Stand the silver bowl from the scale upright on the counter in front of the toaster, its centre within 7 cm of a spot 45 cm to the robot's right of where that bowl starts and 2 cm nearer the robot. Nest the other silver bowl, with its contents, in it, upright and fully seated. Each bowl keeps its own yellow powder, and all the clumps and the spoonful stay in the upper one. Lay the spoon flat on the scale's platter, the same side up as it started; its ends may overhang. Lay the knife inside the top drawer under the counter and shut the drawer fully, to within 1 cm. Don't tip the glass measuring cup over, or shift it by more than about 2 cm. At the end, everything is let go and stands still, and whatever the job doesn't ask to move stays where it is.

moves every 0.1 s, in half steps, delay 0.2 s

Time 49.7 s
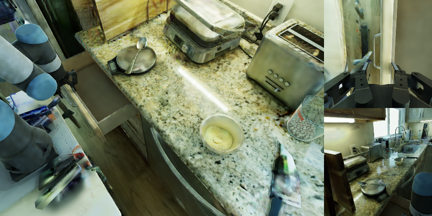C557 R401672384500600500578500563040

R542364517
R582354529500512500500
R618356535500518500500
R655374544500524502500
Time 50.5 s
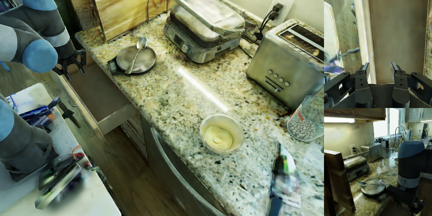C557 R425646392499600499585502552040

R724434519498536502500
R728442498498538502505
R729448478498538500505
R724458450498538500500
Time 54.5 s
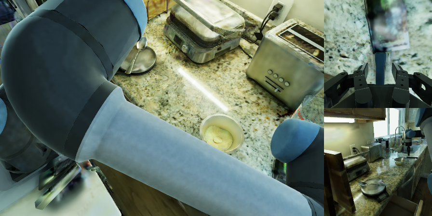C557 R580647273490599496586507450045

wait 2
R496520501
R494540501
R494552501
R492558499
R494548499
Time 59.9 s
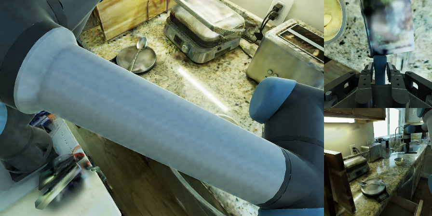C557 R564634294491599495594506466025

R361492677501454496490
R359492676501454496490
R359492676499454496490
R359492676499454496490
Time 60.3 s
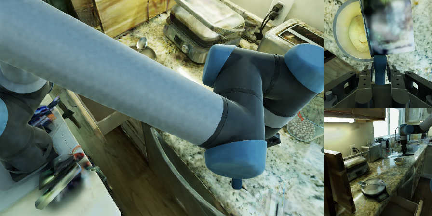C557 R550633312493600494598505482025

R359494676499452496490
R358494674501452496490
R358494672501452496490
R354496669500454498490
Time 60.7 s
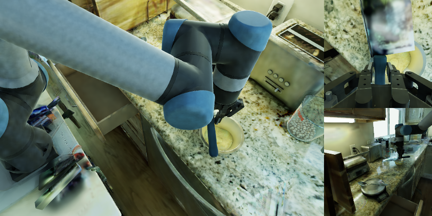C557 R531632336497600492600504503025

R351496667500454498490
R345496664500454498490
R340498659501454496490
R333498651501454496490
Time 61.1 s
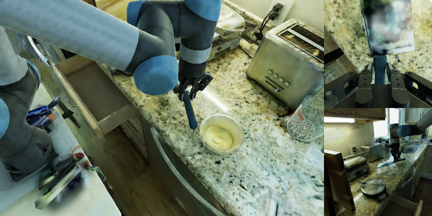C557 R514632357499600492597503522025

R328500644501454496490
R338502626501458496490
R347502609500462498490
R343504598500462498490
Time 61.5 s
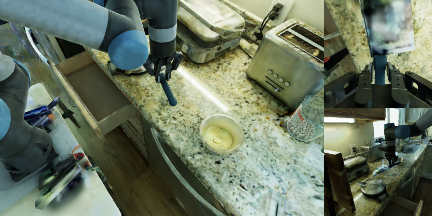C557 R494632374502600492592501540025

R335506593500464498490
R321510584500466498490
R310512578500468498490
R300516560500472498490
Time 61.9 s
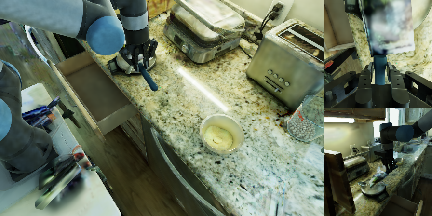C557 R478632385503600493585501552025

R295520545498478498490
R295524525498484498490
R295528509500490498490
R307542498
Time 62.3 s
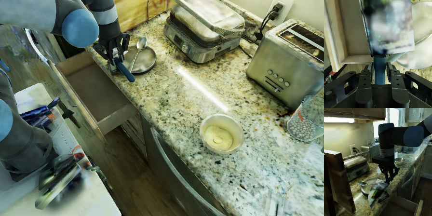C557 R454634392505600493579500561025

R319556490
R362570490
R402580491
R440564494
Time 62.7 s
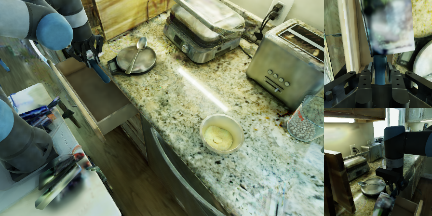C557 R431639392505600494578500563025

R466546496
R482528497
R490516498
R494508497
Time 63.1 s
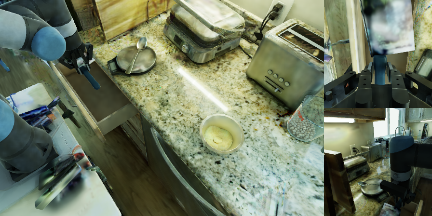C557 R425646392506600494578499563025

R496504497
hold
hold
hold
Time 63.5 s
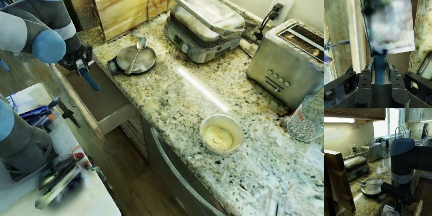C557 R424647392506600494578500563025

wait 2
R502520500
R502540500
R502576500
R502604500
R500624500
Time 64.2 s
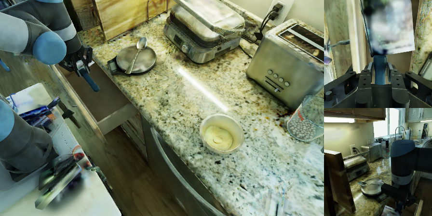C557 R424650392506600494578500563025

R500636500
R498642498
R498644498
R500642500
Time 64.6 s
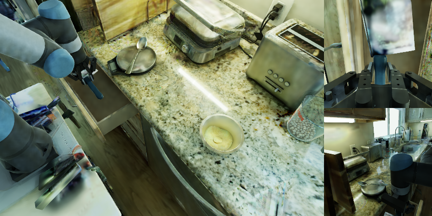C557 R424665392506600494578500563025

R504640501
R507628505
R511616508
R511594508
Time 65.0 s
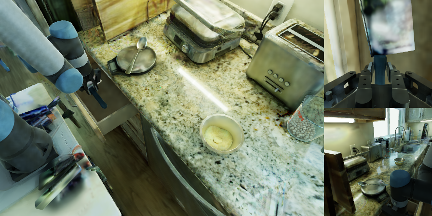C557 R424682392506600494578500563025

R511574506
R509550506
R508530503
R506516503500502500515
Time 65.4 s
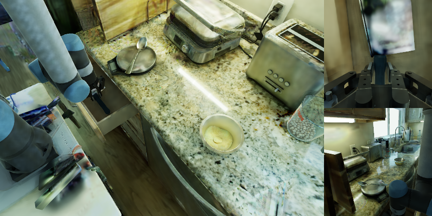C557 R425693393505600494578500563025

R504508503500502500515
R504504503500500500515
R504502503500500500515
R504502501500500500512
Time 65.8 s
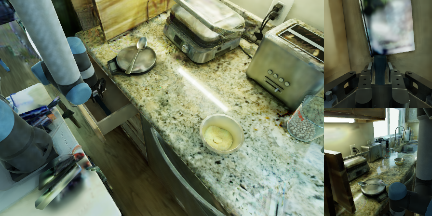C557 R425694393505600493578500563028

hold
hold
hold
hold
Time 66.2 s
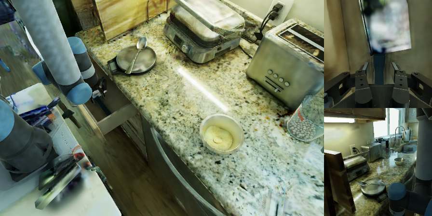C557 R426695393505600493578500563040

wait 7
R494476497
R489454492
R487418492
R486388489
R477366492500516500485
R469352492500532500485
R455364492500554502468
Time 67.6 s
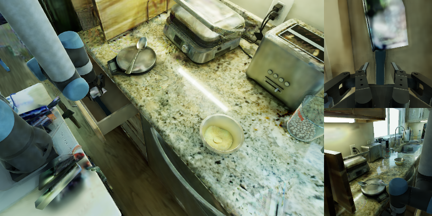C557 R425684392505600494578500563040

R443380490502570502468
R430408484501582504473
R421432478501588504476
R412456468501592504488
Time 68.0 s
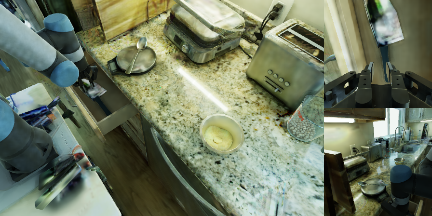C557 R420669391503600493590500543012

R405476461501592504492
R400490454501594504500
R397500449501594504500
R410522456501582504500
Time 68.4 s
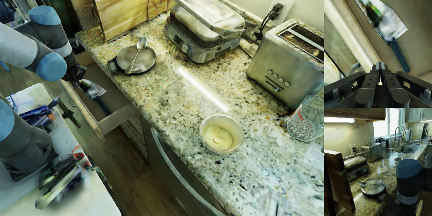C557 R408663387498600494600502501001

R424540460502570502499
R446558472502550502499
R465570482500534500499
R480556488500520500499
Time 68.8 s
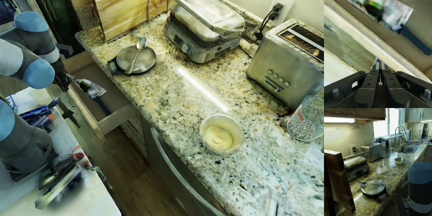C557 R400666383495600495596503473001

R487540494500512500499
R493524495500506500499
R494512497
R496506497
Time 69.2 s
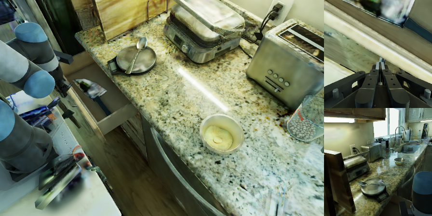C557 R397673382495600496593503464001

R496504497
R496502497
hold
hold
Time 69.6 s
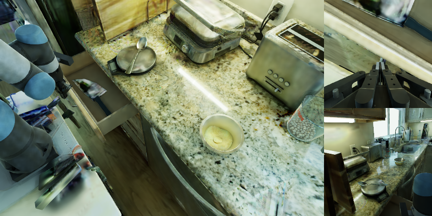C557 R397673382495600496593503464001

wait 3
R511500508
R520500516503500496499
R536500529510512492499
R552502542515524486499
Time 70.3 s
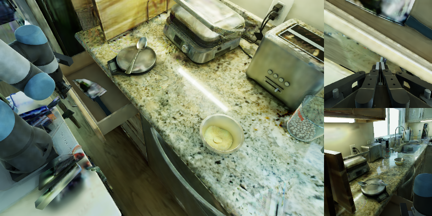C557 R397674382495600496593503464001

R569502557524544478499
R500500500500500500499
R500500500500500500499
R490500490495492503499
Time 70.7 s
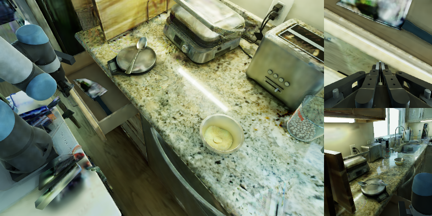C557 R400674385498600500591501458001

R491498492497494504499
R496498497
hold
hold
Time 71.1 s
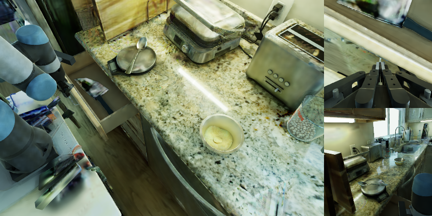C557 R399674384497600499592502461001

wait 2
R508500503500502498499
R513500508501502496499
R518500511503504494499
R522500516503506492499
R529500521506514489499
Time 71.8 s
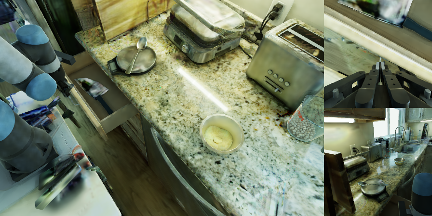C557 R400674384498600499592502460001

R534500526508522487499
R530502524508520489499
R532502526510524490499
R536502529512526488499
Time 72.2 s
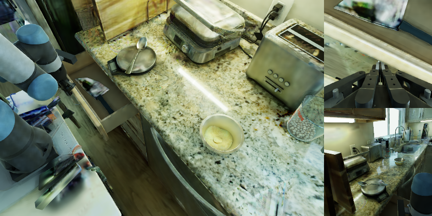C557 R403674386501600501589500455001

R539502531514528488499
R534502528512526490499
R536502529514526488499
R536502529514528488499
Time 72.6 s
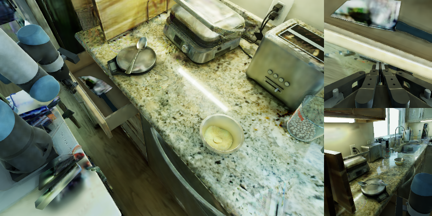C557 R406674389506600506584498446001

R539502531514530488499
R536502527514526490499
R538502529514524488499
R540502529514522488499
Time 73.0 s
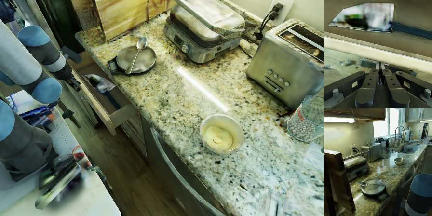C557 R410674393511599511577498436001

R541502532515522486499
R543502534517522485499
R536502529514518488499
R536502529515516486499
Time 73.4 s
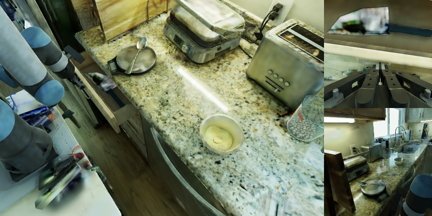C557 R414674396516597515572499430001

R536502529515512486499
R539502531515510484499
R541504534515510482499
R539502533515508482499
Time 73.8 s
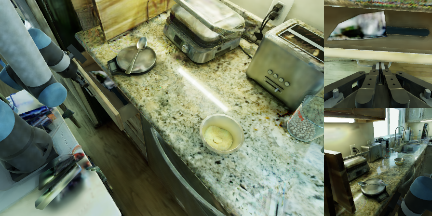C557 R419675399523595521567500426001

R537504533515506482499
R535504531515504482499
R535504531515502484499
R534502528513502484499
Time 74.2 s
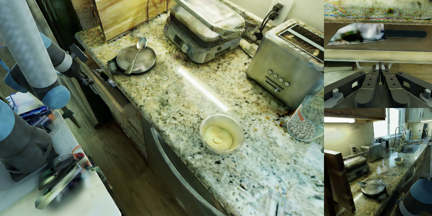C557 R423675403531592526565500424001

R532502528513502486499
R528502525511500486499
R524502523510500488499
R523502520508500489499
